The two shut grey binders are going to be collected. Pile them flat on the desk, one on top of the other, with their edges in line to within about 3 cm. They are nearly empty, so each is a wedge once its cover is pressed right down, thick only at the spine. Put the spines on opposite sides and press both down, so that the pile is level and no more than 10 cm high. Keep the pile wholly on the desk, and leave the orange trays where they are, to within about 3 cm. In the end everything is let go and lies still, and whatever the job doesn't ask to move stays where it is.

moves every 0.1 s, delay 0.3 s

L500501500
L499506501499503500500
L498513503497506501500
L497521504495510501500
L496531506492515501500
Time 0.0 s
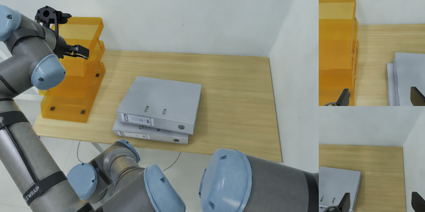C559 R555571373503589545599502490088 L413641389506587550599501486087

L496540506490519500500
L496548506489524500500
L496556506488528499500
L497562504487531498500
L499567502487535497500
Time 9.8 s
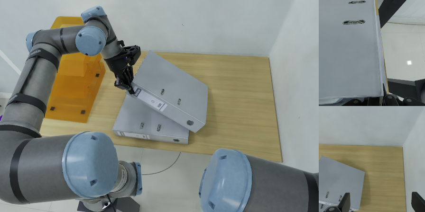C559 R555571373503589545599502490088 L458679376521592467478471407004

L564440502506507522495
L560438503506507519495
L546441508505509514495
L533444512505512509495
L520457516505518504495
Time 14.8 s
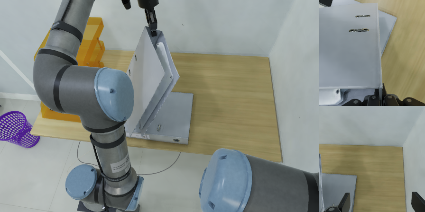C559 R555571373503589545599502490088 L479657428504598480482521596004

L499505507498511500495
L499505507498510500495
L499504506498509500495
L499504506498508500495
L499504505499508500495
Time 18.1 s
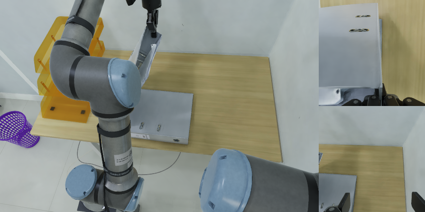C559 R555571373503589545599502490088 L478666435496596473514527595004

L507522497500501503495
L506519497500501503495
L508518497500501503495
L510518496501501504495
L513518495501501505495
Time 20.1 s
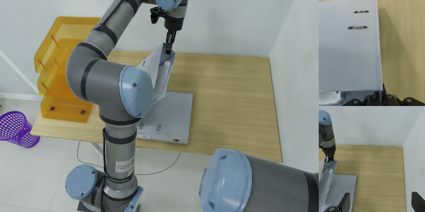C559 R555571373503589545599502490088 L492686429477595477516527595004

L515519492501502507495
L515519492501502507495
L515519492500502506495
L514520492500502506495
L513521492500502506495
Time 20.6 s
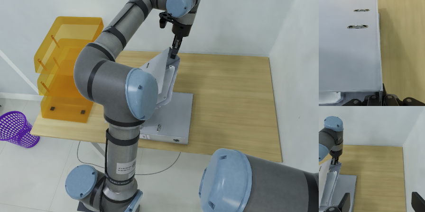C559 R555571373503589545599502490088 L497691427469593479515526595004

L512521492501501507495
L511522492501501507495
L511522492501501507495
L511522492501502507495
L511522492501502507495
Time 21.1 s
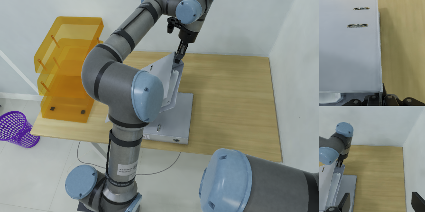C559 R555571373503589545599502490088 L501697425463591480515527595004

L510522492501502507495
L509523492501502507495
L508523492501502507495
L508523492501502507495
L508523492501502507495
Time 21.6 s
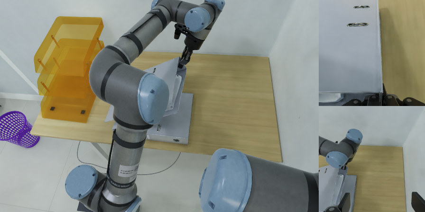C559 R555571373503589545599502490088 L504703423456588482515527595004

L508524492501501506495
L507524492501501506495
L507524492501501506495
L506524491501502507495
L505524491501502507495
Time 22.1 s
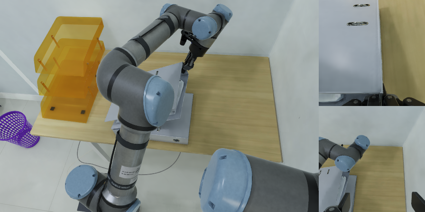C559 R555571373503589545599502490088 L507709420449585484515527595004

L504524491501502507495
L504524492501502507495
L504525492501501507495
L504524492501501506495
L504525492501501506495
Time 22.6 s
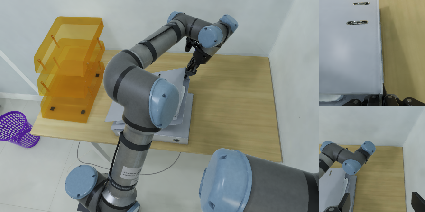C559 R555571373503589545599502490088 L509716418443581487515526595004

L504525492500502506495
L503524492500502506495
L503523492500502506495
L502522493501501506495
L502520493501501506495
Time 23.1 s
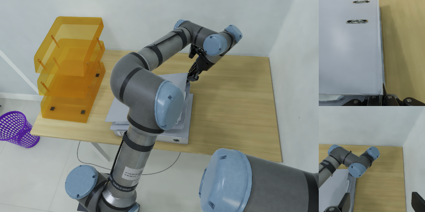C559 R555571373503589545599502490088 L510723416438578488515527595004

L501519494501501505495
L501514495500501504495
L500513495500501503495
L500512496500501503495
L500512496500501503495
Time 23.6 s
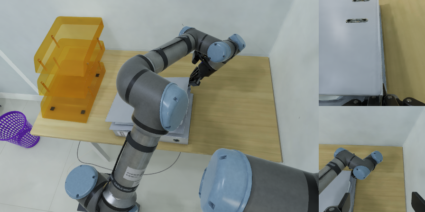C559 R555571373503589545599502490088 L511729414433574490515527595004

L500512496500500503495
L500511496
L500511496500500503495
L500509496
L500509497
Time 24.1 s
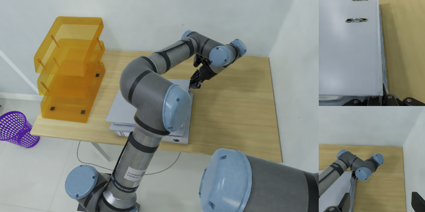C559 R555571373503589545599502490088 L511732413431572491515527595004

L500508497501500502495
L500507498
L500506498
L500505498
L500505498500501501495
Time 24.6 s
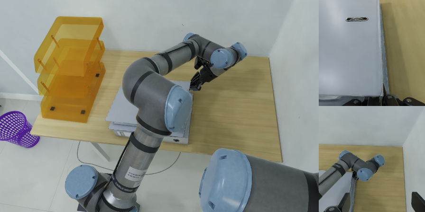C559 R555571373503589545599502490088 L511734413429570491515527595004

L500505498
L500505498
L500505498500500502495
L500505498
L500504498
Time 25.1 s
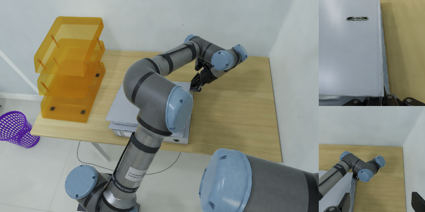C559 R555571373503589545599502490088 L511736412429570492515527595004

L500504499
L500503499
L500503499500501501495
L500503499
L500503499
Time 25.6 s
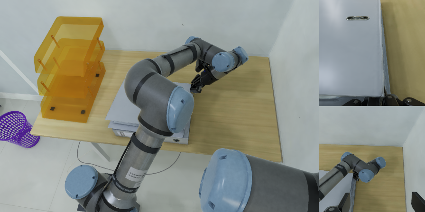C559 R555571373503589545599502490088 L511737412428569492515527595004

L500502500
hold
hold
hold
L500502500
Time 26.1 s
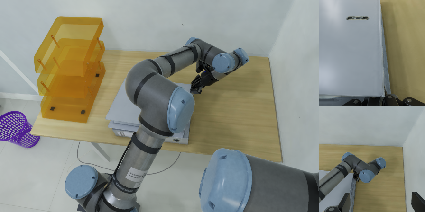C559 R555571373503589545599502490088 L511738412427568493516527595004

L500503499
L500504499
L500504499
L500505498
L500500500
hold
L500499500
L500498500
L500497500
L500497500
L500497500
L500498500
hold
L501498500
L502498500
L503497500501499500495
L503498500
L504498500501498501495
L504499499
L504501499
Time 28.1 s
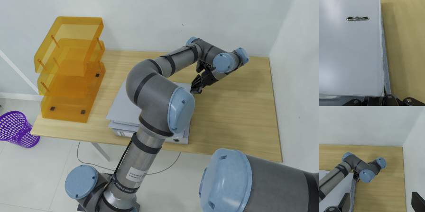C559 R555571373503589545599502490088 L512737412427568492515527595004

L504501499500498501495
L504501499
L504502499
L504502499500498500495
L504503499
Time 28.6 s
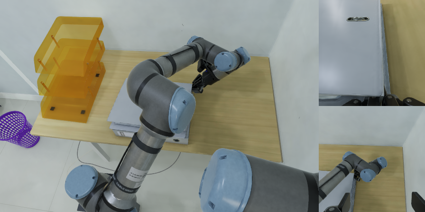C559 R555571373503589545599502490088 L513736412427567492513526596004

L503503499
L503502499
L502502499
L501502499
L501502499
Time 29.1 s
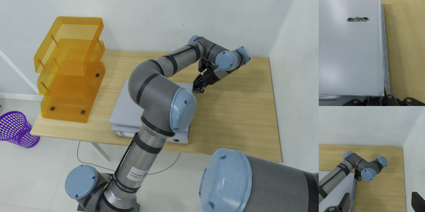C559 R555571373503589545599502490088 L514737411427567491512526596004

L501502499
L501502499
L501502499
hold
L500501499500500501527
L500501499500500501527
L500500500500500500527
L500500500500500500527
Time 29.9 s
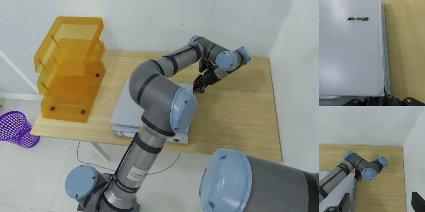C559 R555571373503589545599502490088 L514737411427567490512526596004

L500500501500500500515
hold
hold
hold
hold
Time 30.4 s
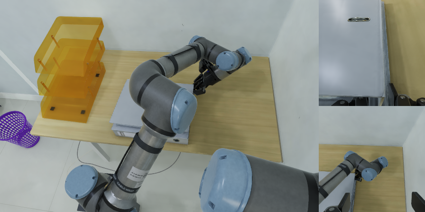C559 R555571373503589545599502490088 L514737411426567490511527596031

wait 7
L505497499500499499500
L511495499499499497500
L515492499499499496500
L525487499499498494500
L533482499499498492500
L537471499500498489500
L538461500501498487500
L527449497503498484500
L516438494506498483500
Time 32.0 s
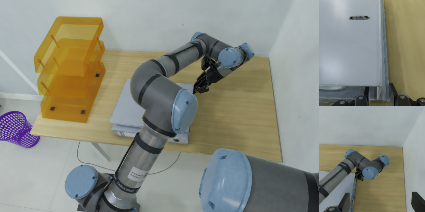C559 R555571373503589545599502490088 L520733411431571488511527596031

L496434486508498482500
L478434478509499482500
L461438469509499482500
L449443462509499482500
L452457465507499485500
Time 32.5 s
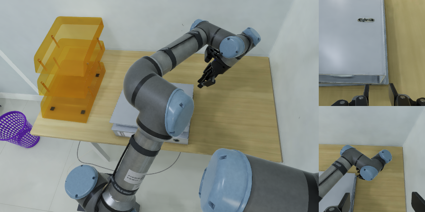C559 R555571373503589545599502490088 L525718410443582491513520597031

L459471470506499488500
L467482476504500491500
L474490480503500494500
L477493483503500495500
L479494484503500495500
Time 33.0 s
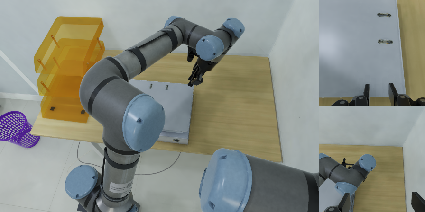C559 R555571373503589545599502490088 L512704400457590497515510598031

L481495486502500496500
L481498486502500496500
L481502486502500496500
L481505486502500496500
L481507486502499497500
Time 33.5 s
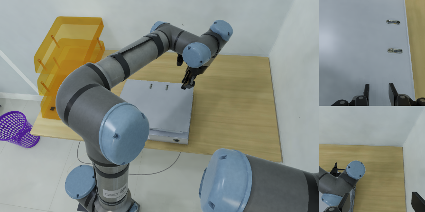C559 R555571373503589545599502490088 L505702395462592500515507599031

L482508486502499497500
L482508486502499497500
L482508486501500497500
L486506489
L486508490501500498500
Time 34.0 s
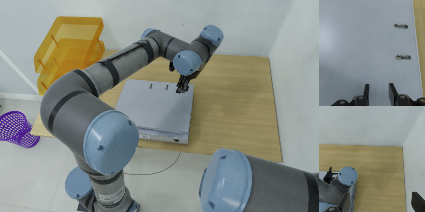C559 R555571373503589545599502490088 L499704391465593501515504599031

L486509490
L485511489501500498500
L485512489
L484513488501500497500
L484514488
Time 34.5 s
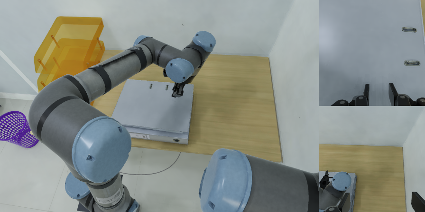C559 R555571373503589545599502490088 L495707389466594502515503599031

L484514488
L487512490501500498500
L488512490
L489511491
L489511491501500498500
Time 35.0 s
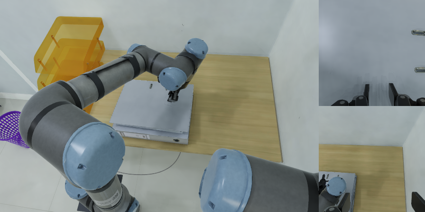C559 R555571373503589545599502490088 L490711385468595503515502599031

L490511492
L490510493
L491509493
L492508494
L493507494
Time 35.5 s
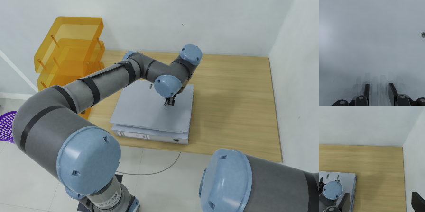C559 R555571373503589545599502490088 L487715383469595504515501599031

L494507495
L495506495
L496505496
L496504497
L497504497
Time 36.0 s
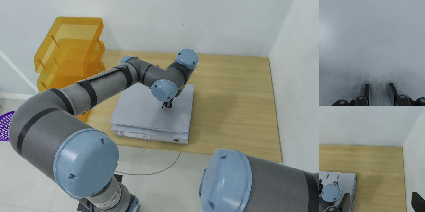C559 R555571373503589545599502490088 L485717381470595504515501599031

L497504497
L497504497
L497504497
L498503498
L498503498
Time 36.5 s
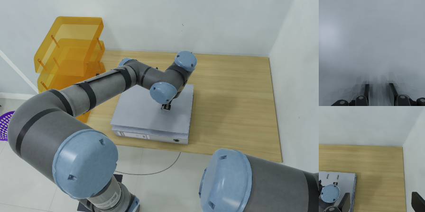C559 R555571373503589545599502490088 L484718381470595504515501599031

L498503498
L498503498
L498503498
L498503498
L498503498
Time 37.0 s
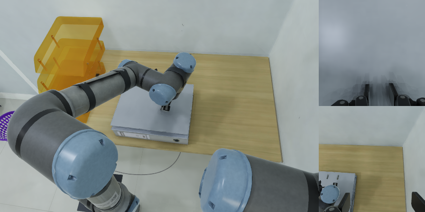C559 R555571373503589545599502490088 L483719380470595504515501599031

L498503498
L498503498501500499500
L498502498
L499501498
L499501499
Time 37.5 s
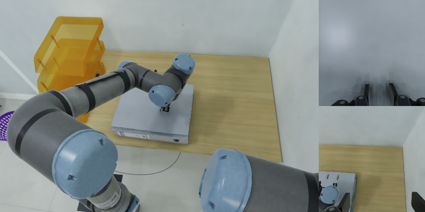C559 R555571373503589545599502490088 L482720380470595504515501599031

hold
hold
hold
hold
L501500499
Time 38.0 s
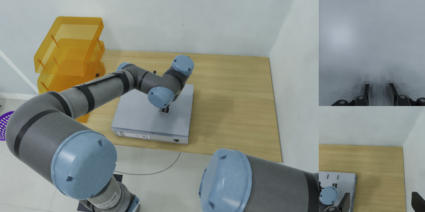C559 R555571373503589545599502490088 L482721379471595504515500599031

L501501499
L501502499
L500503499
L500504499
L500504499
L500504500
L500504500
L501504500
L501505500
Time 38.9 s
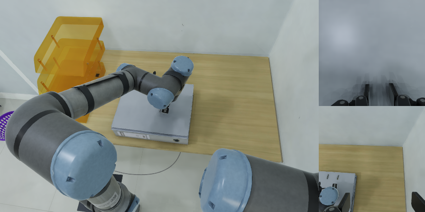C559 R555571373503589545599502490088 L482722379471596505515500599031

L500504499
L500504499
L500504499
L500505499
L501504500
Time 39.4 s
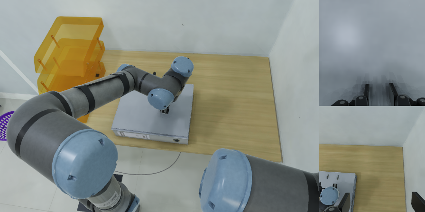C559 R555571373503589545599502490088 L482723379471596505515500599031

L500505500
L500500500
hold
L500499500
L500498500
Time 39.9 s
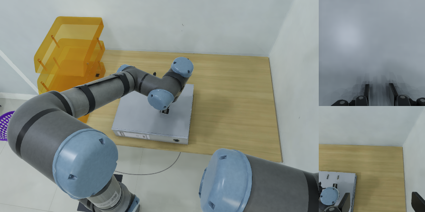C559 R555571373503589545599502490088 L482723380471596505515499599031

L500497500
L501497501
L501498501
L501498501
hold
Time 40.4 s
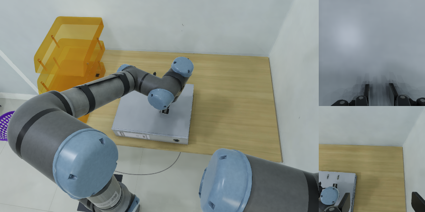C559 R555571373503589545599502490088 L482723379471595504515500599031

hold
L499486500501500500540
L498472500501500500540
L491454498501500500540
L483440496500500500540
L470432493500500500540
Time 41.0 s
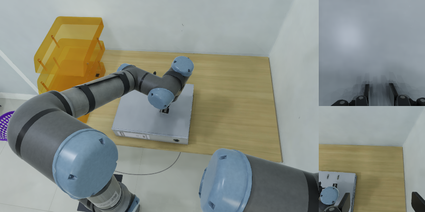C559 R555571373503589545599502490088 L482721380471596505515500599031

L459427491500500500525
L449426489500500500515
L457443491500500500515
L453444489
L452444489
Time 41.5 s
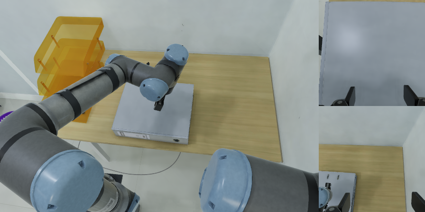C559 R555571373503589545599502490088 L474702378471596505515500599084

L447440488
L449442488
L452446489
L465461492
L477475494
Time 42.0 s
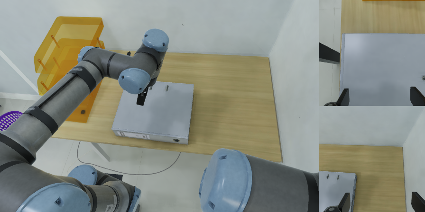C559 R555571373503589545599502490088 L460685375471596505515500599087

L487486497
L493493498
L497497499
L498498500
hold
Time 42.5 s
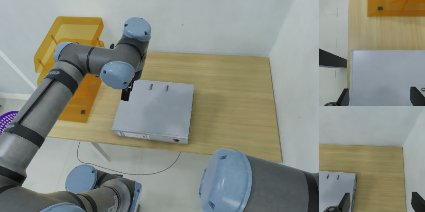C559 R555571373503589545599502490088 L452675373471596505515500599087

hold
hold
hold
hold
hold
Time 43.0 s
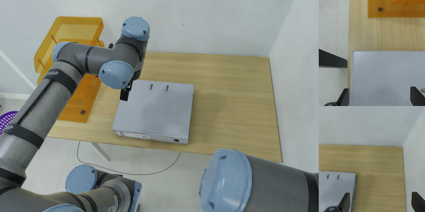C559 R555571373503589545599502490088 L451675373471596505515500599087

hold
hold
hold
hold
hold
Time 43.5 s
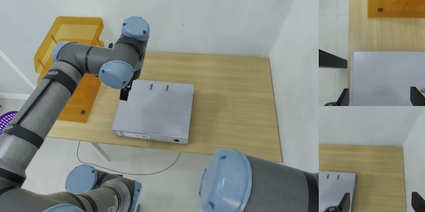C559 R555571373503589545599502490088 L451675373471596505515500599087

hold
hold
